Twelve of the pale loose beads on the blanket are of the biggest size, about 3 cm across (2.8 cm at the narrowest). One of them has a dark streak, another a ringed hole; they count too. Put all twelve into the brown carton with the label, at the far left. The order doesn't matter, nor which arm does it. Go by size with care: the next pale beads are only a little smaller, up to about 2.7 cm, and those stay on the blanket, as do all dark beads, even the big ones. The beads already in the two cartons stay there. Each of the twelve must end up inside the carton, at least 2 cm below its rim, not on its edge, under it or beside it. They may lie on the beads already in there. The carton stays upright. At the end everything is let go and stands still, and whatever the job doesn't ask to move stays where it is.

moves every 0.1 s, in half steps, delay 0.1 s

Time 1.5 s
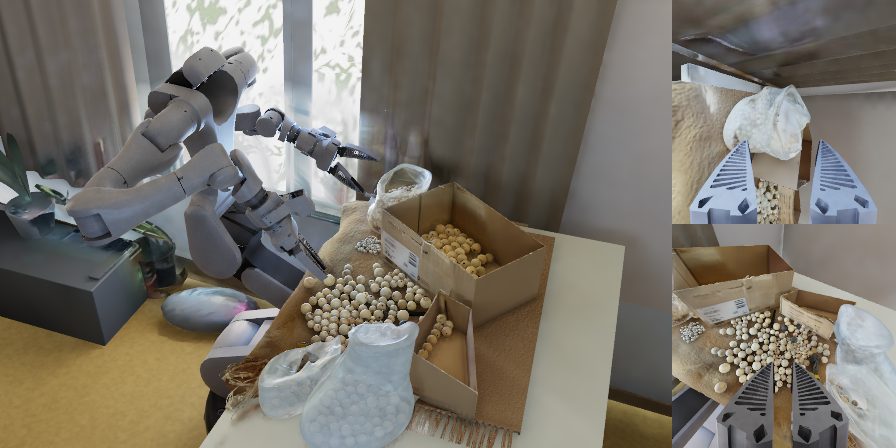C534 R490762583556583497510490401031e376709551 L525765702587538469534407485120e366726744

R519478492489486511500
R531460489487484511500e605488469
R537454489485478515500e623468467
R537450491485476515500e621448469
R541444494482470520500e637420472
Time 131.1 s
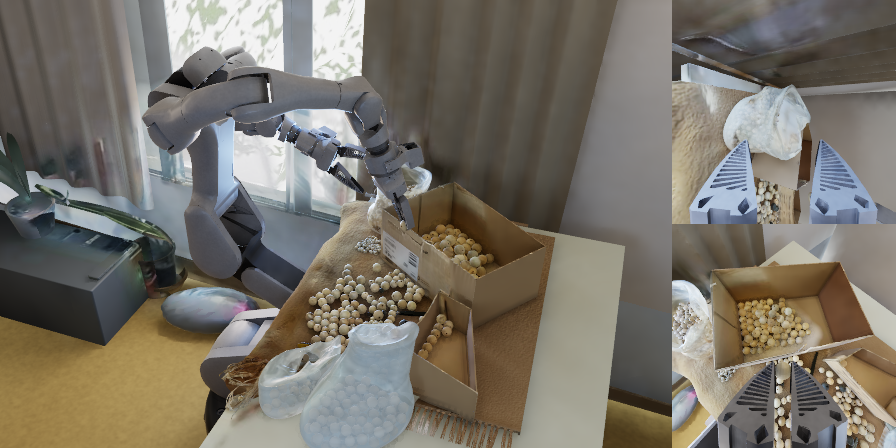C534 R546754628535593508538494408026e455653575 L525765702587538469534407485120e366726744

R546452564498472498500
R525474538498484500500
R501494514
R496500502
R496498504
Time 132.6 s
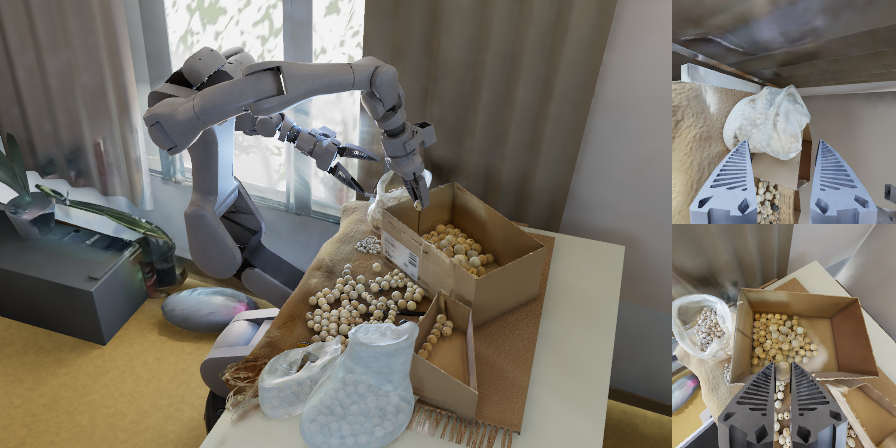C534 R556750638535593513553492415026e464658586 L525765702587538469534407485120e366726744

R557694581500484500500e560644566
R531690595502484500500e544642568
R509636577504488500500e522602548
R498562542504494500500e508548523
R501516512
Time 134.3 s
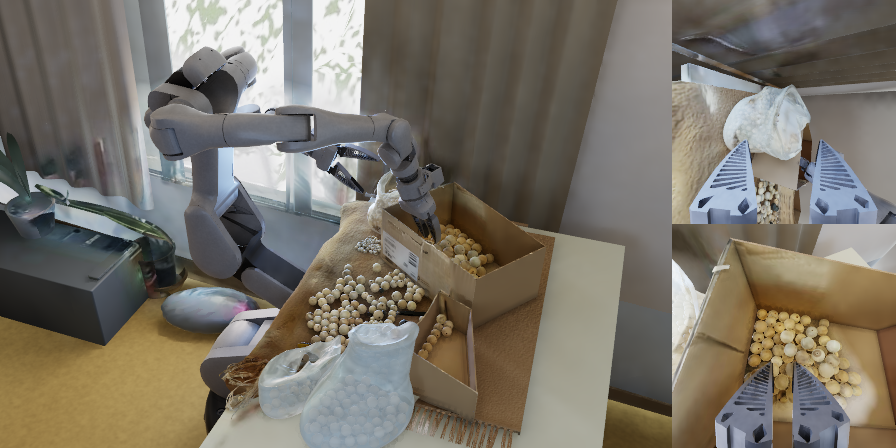C534 R567787655535592517562491422033e474685598 L525765702587538469534407485120e366726744

hold
hold
hold
R492480497
R487458493
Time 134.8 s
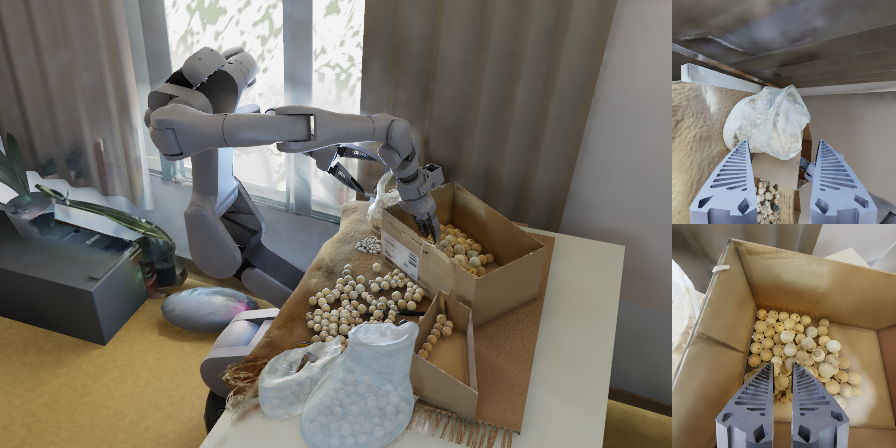C534 R566787655535592517562491422032e474684598 L525765702587538469534407485120e366726744

R482432472496490502500
R484418452490480501500
R494414433486476499500
R497420423484474501500
R499422418484474501500
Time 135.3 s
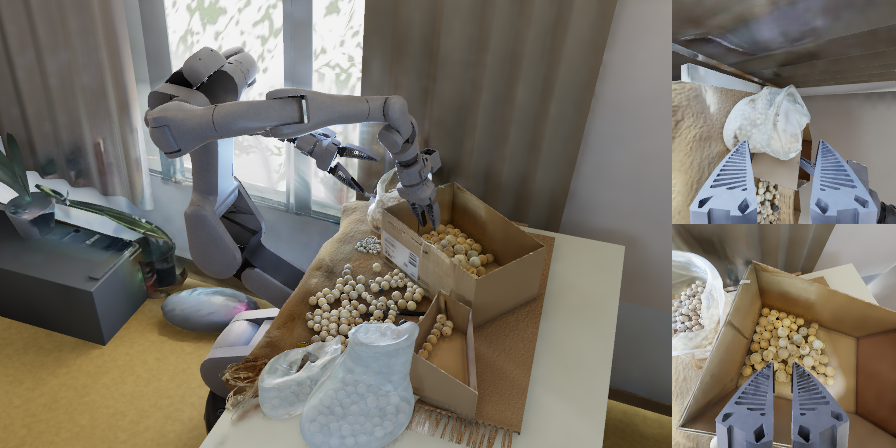C534 R563771646532593516573486433032e471671592 L525765702587538469534407485120e366726744

R503420420486474499500
R505420420486472499500
R507422420486472499500
R507428428488476499500
R508432432490478497500
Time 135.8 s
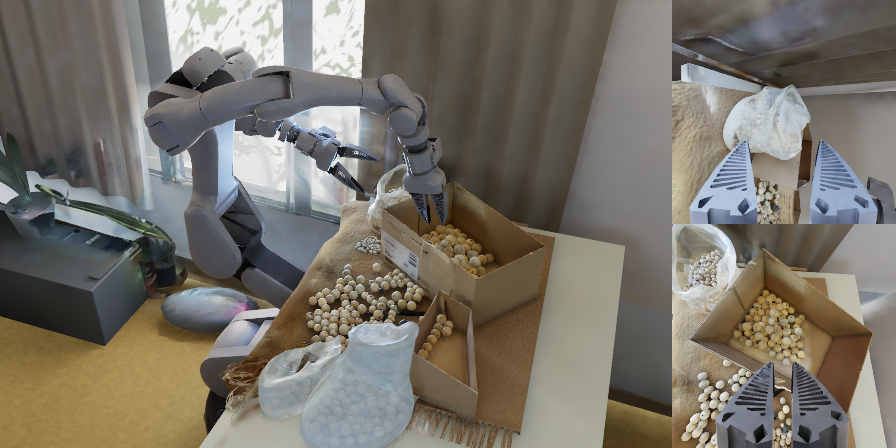C534 R563753625528595511587479456032e465658587 L525765702587538469534407485120e366726744

R508458461494488497500
R503482486
R500496496
R498498496
R498498496
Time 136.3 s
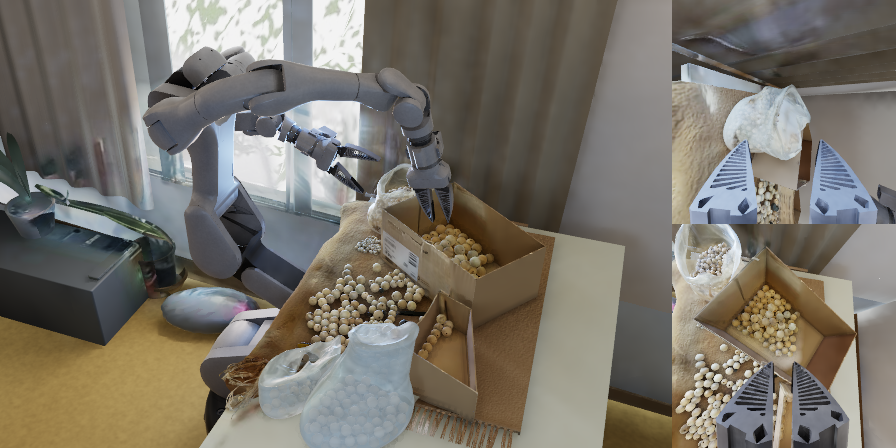C534 R564747619529595510590476464032e462654585 L525765702587538469534407485120e366726744

R498498496
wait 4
R499504492e498502496
R497512468494496499500e495504486
R490524437488492499500e488506473
R480538412484490501500e482508460
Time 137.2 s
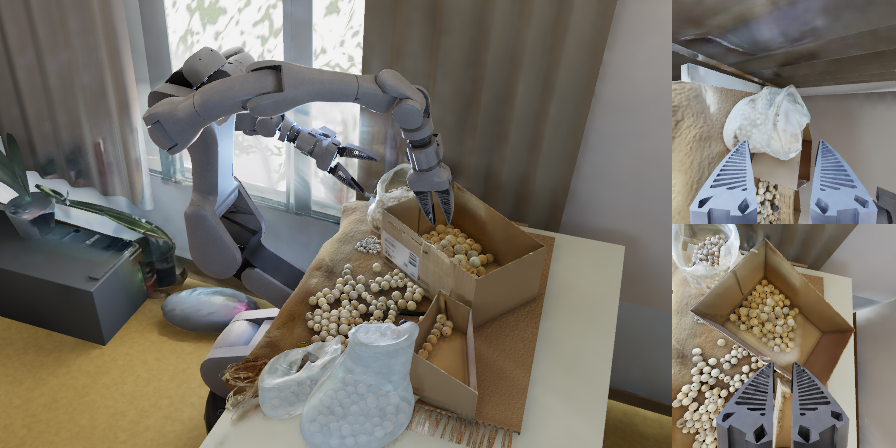C534 R564748614529595507591475466032e461654583 L525765702587538469534407485120e366726744

R474546393480486500500e474512451
R464556386478480502500e467518443
R452566385478476504500e462522436
R440574392479474506500e454526434
R428578407481470506500e446528433
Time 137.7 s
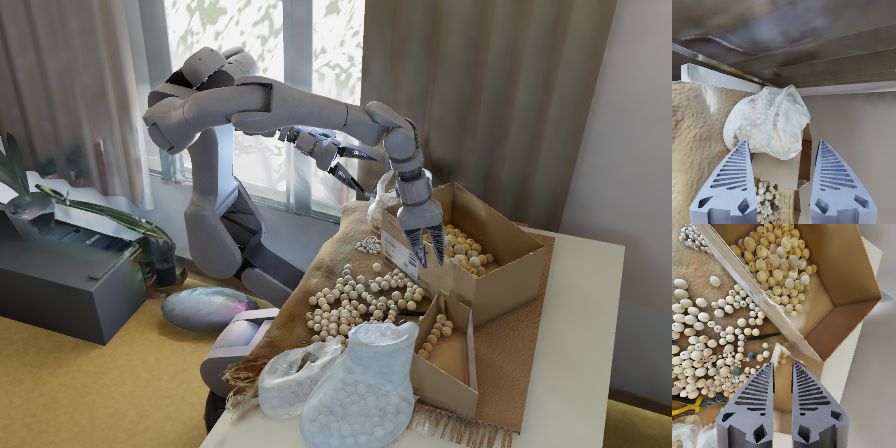C534 R555761585528596491595471488032e453658570 L525765702587538469534407485120e366726744

R421580424483466507500e440532434
R417580446487464507500e435534438
R414580470491464505500e433538444
R414576492495464506500e434538450
R417570510498464504500e436536458
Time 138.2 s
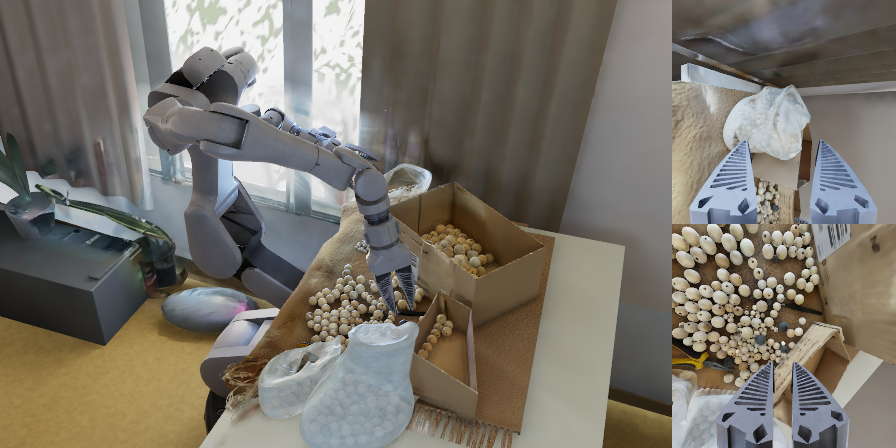C534 R535780568527595485595477523032e438665555 L525765702587538469534407485120e366726744

R426560521500466502500e441534466
R435548532502470502500e448532473
R447536533504476502500e458528480
R459528530504484500500e467522487
R476518520502490500500e481514492
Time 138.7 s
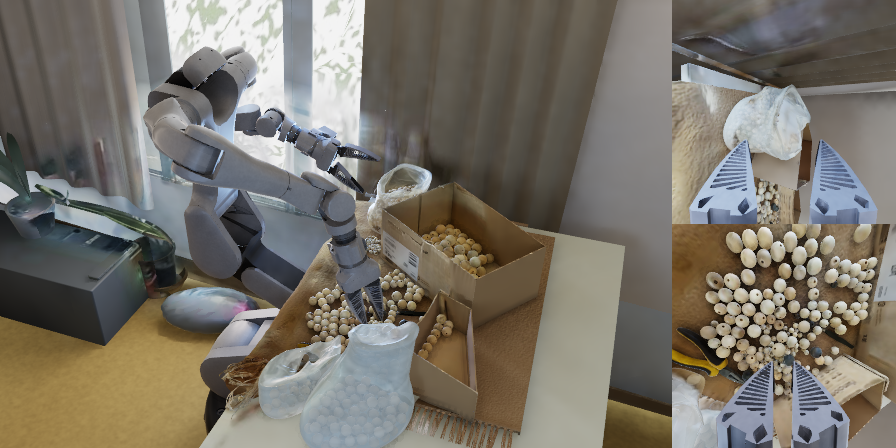C534 R518792572528596491585479548032e425673547 L525765702587538469534407485120e366726744

R491508511e492506497
R498504504
hold
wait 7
R502506502
R502512504
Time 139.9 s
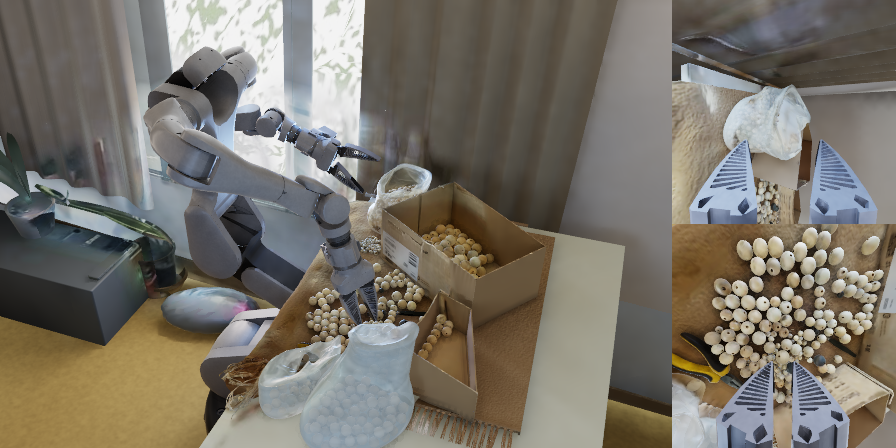C534 R516794574528596493584479550032e423674546 L525765702587538469534407485120e366726744

R504516500
R509516495
R511514493
R511514495
R509506495
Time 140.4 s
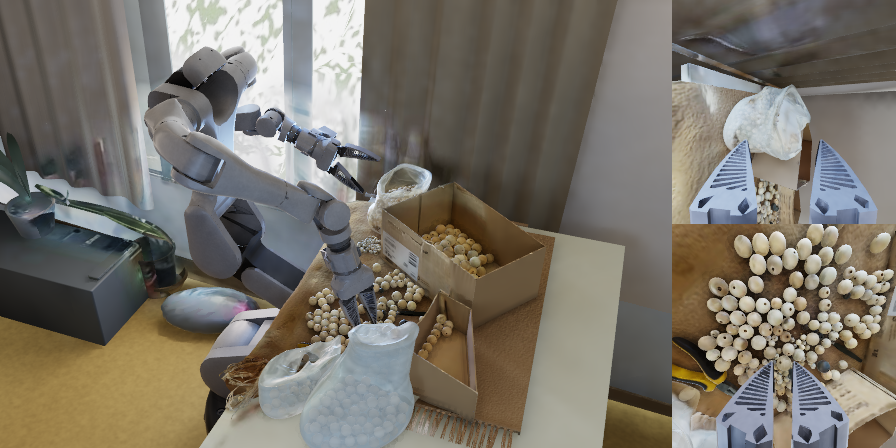C534 R516799575527596494584479550032e425676547 L525765702587538469534407485120e366726744

R509506495
R512506495
R511506495
R510506497
R510508497
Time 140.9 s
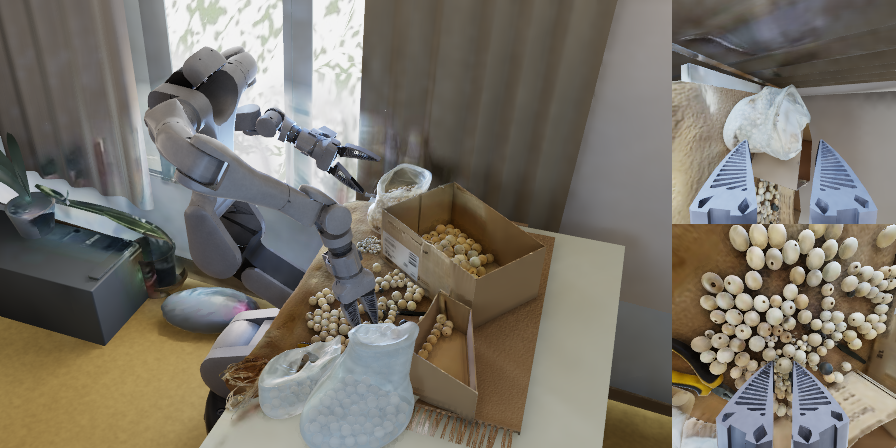C534 R517801575527596494584479550032e426677547 L525765702587538469534407485120e366726744

R511508495
R509504495
R508498497
R506498497
R506498497
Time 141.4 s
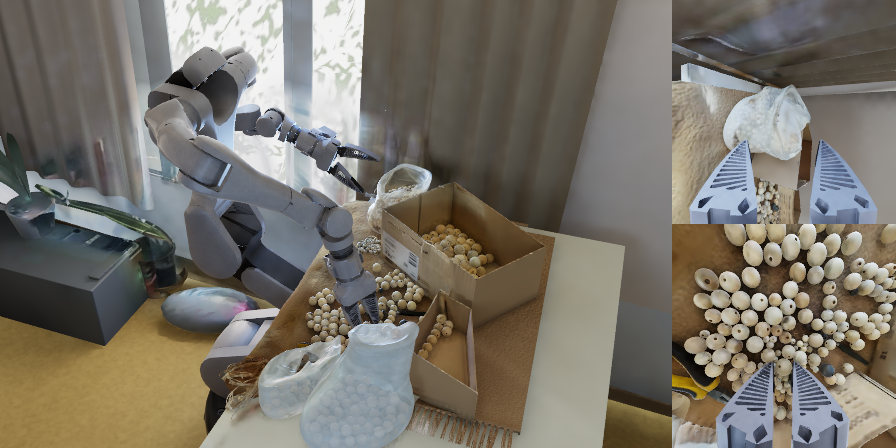C534 R517803575527596494584479551032e427678547 L525765702587538469534407485120e366726744

R506496497
R506496497
R506498497
R506498497
R506496497
R506496497500502498495
R506496497500502498495
R506496497500502498494
R504498496498500498494
R504498496498500500494
R502498496500502500494
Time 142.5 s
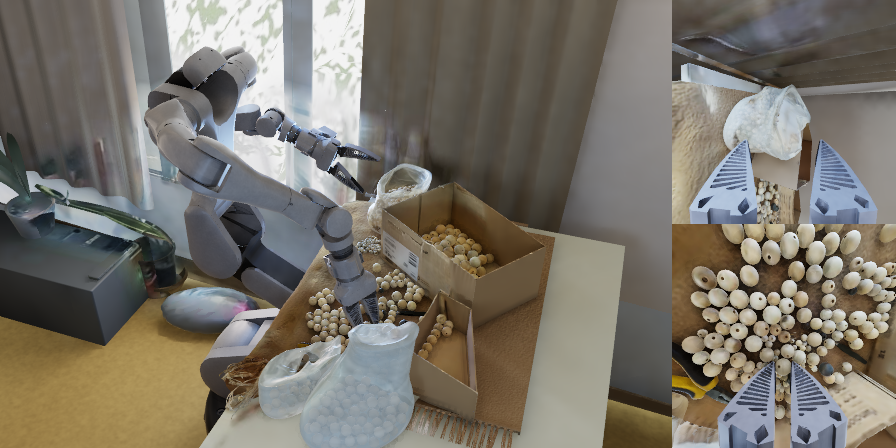C534 R518803574528596493584479551026e427678547 L525765702587538469534407485120e366726744

R500498496500502500495
R500498500500500500495
R494478501500500500507
R488456503
R495428514504504500500
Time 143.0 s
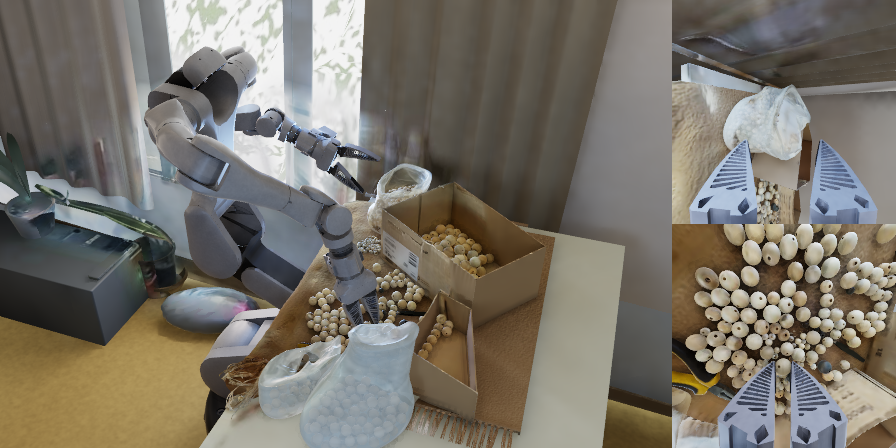C534 R518800574528596493584479550026e426677547 L525765702587538469534407485120e366726744

R504410524506508499500
R533406535508512497500
R553412541510514497500
R561422540510514497500
R562428542508514499500
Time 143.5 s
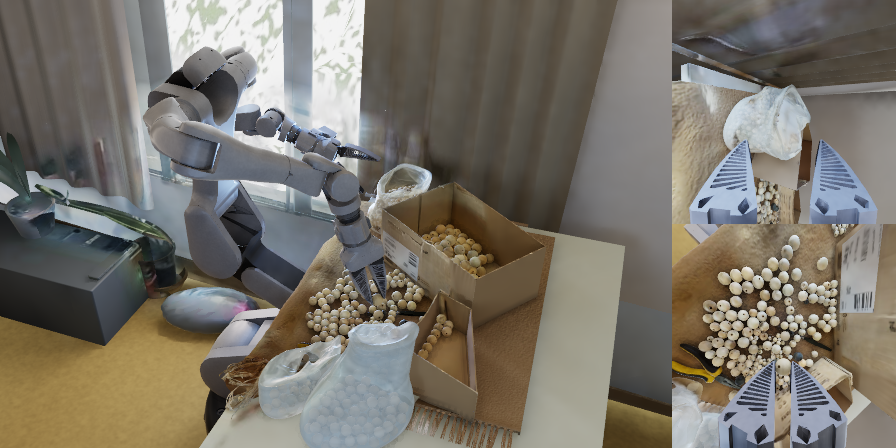C534 R524779583529596498588475540026e427670548 L525765702587538469534407485120e366726744

R564432544508514499500
R566438546510514499500
R566440544510514499500
R566440544508514499500
R568442546508514499500
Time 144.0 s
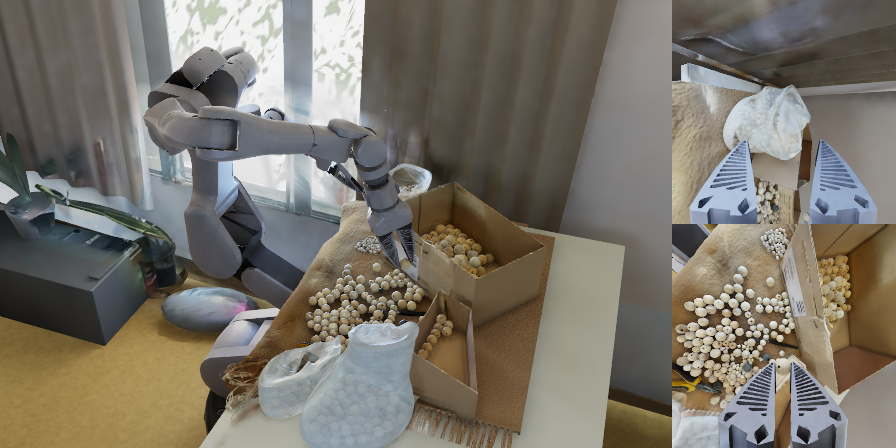C534 R541761595531595503592470526026e440665555 L525765702587538469534407485120e366726744

R570442549510514499500
R570444549510514499500
R570444549510514499500
R566448546510512501500
R560454544508512501500
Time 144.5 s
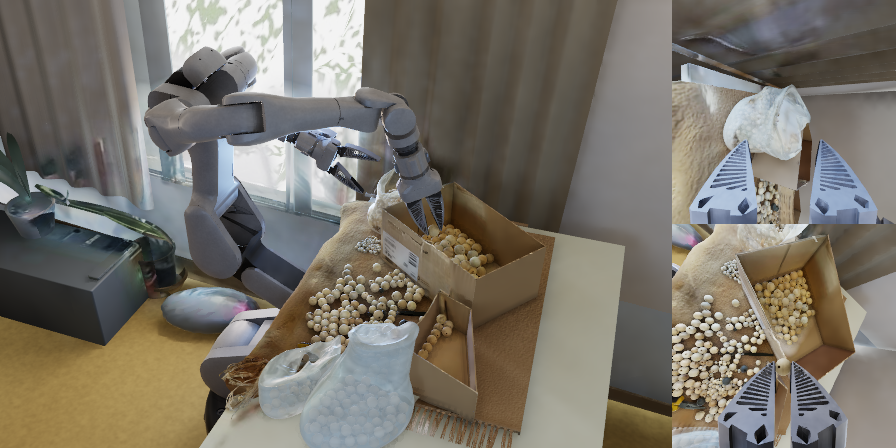C534 R559745607533594508594467511026e453663566 L525765702587538469534407485120e366726744

R533476529504506500500
R509496513
hold
hold
hold
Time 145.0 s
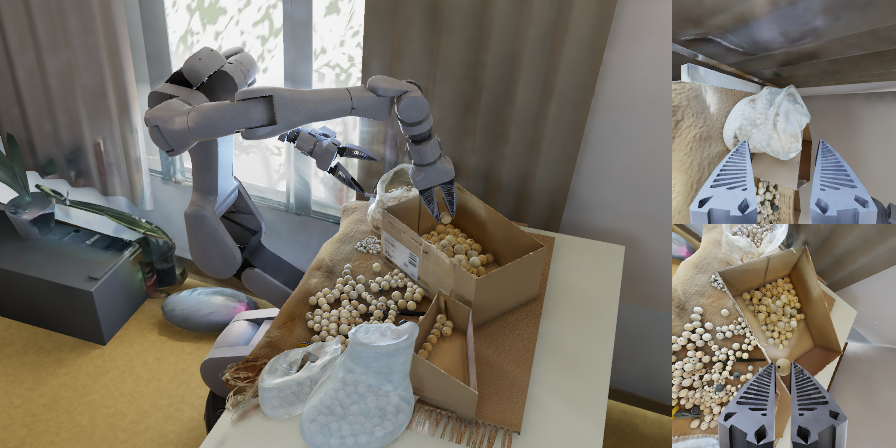C534 R565740611533594509594467507026e459664574 L525765702587538469534407485120e366726744

R511512511504502498500e506508505
R539542540512510497500e526532522
R572584575518518496500e548564547
R585626602525526494500e560592570
R578654618526530496500e557612583
R558666616524534500500e546620593
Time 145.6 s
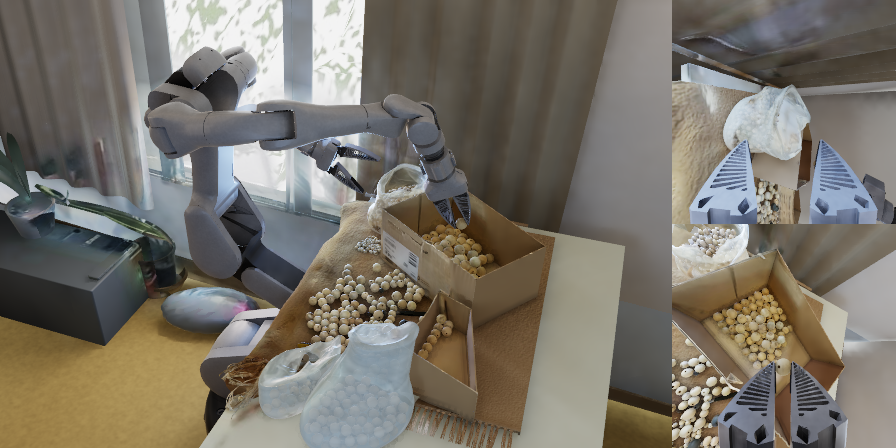C534 R581757627539590518592463487026e467677583 L525765702587538469534407485120e366726744

R533660605522532502500e530614593
R510634585516526503500e515592576
R499588554510518503500e505558553
R498538526504506502500e502526524
R500510504
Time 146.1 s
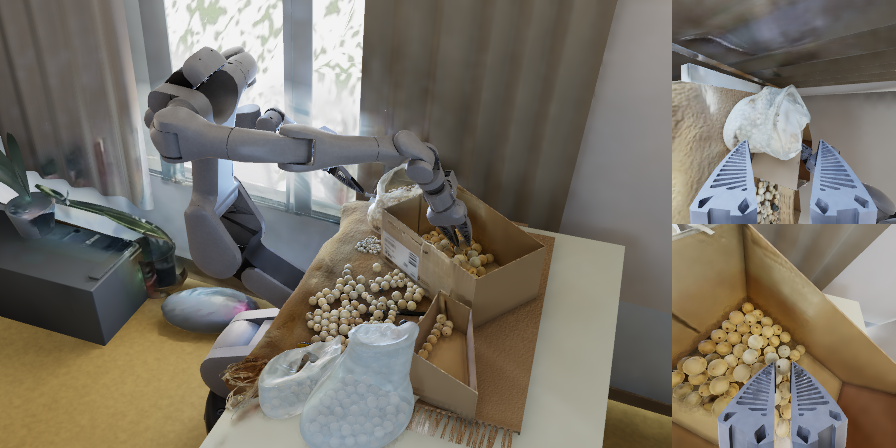C534 R587786647543588522586467462026e474698600 L525765702587538469534407485120e366726744

hold
hold
hold
R500500500498500498514
R500500498498500500511
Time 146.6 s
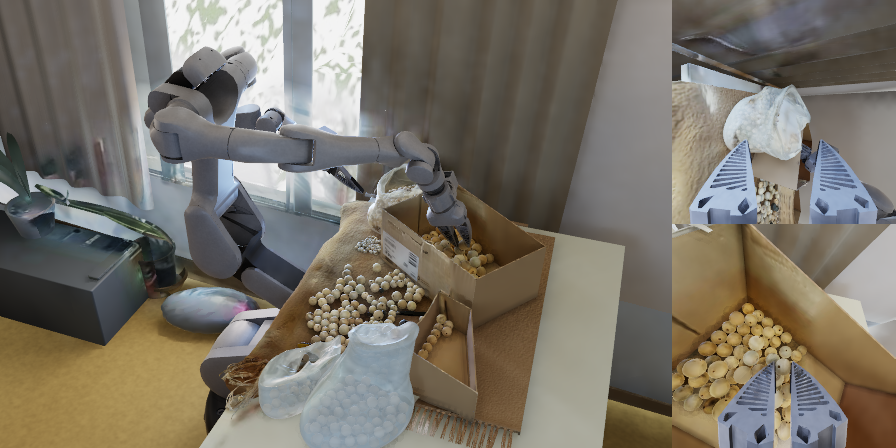C534 R587788648543588522586468461028e474699601 L525765702587538469534407485120e366726744

R500500496500500500506
hold
hold
hold
R492480495
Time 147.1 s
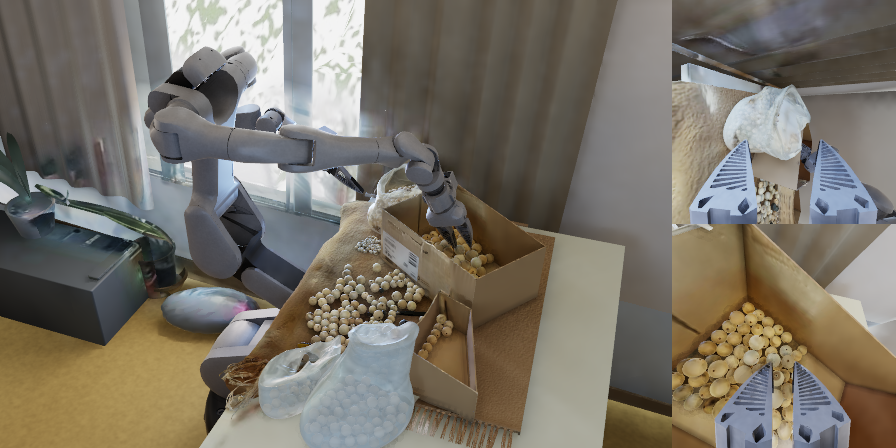C534 R587788648543588522586468461035e474698600 L525765702587538469534407485120e366726744

R483460490
R474432480502512502500
R468412475502524504500
R467402469501528506500
R467402467503528506500
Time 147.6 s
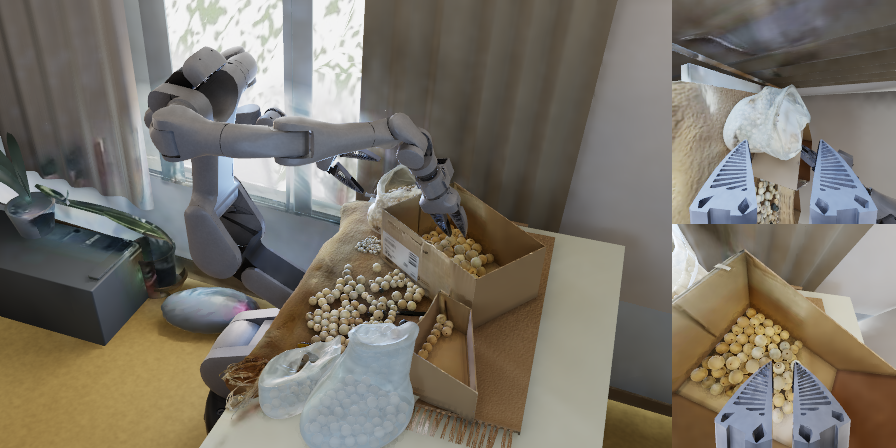C534 R581774644543589518583470453035e473689593 L525765702587538469534407485120e366726744

R471408469504528504500
R470416471502526504500
R482452482502514504500
R495484491
R496498500
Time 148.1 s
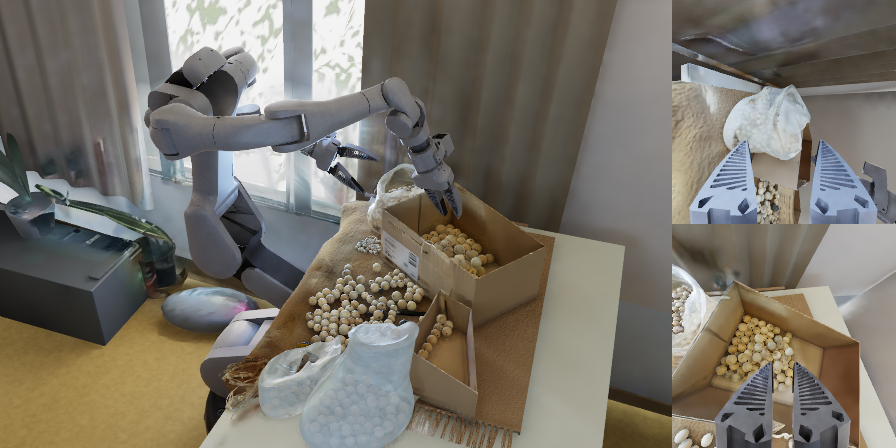C534 R576757639543590512574473438035e472679591 L525765702587538469534407485120e366726744

hold
hold
hold
hold
hold
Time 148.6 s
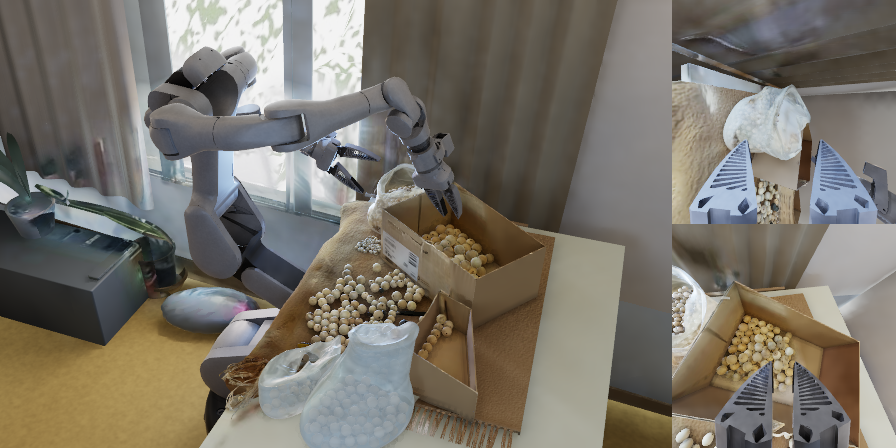C534 R575756639542590513574474437035e472679591 L525765702587538469534407485120e366726744

hold
hold
hold
hold
hold
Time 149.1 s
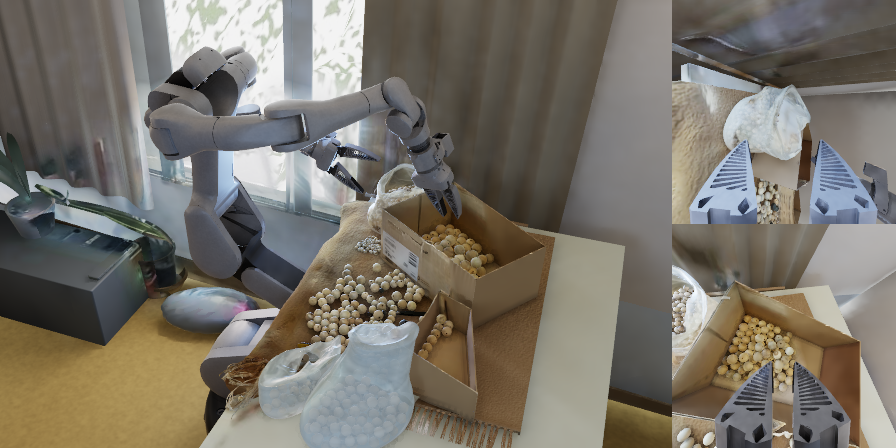C534 R575756639542590513574474437035e472679591 L525765702587538469534407485120e366726744

hold
hold
hold
hold
hold
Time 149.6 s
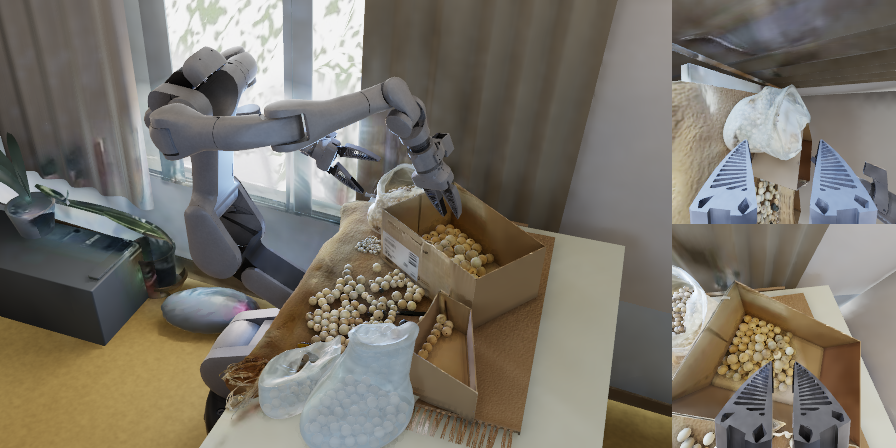C534 R575756639542590513574474437035e472679591 L525765702587538469534407485120e366726744

done
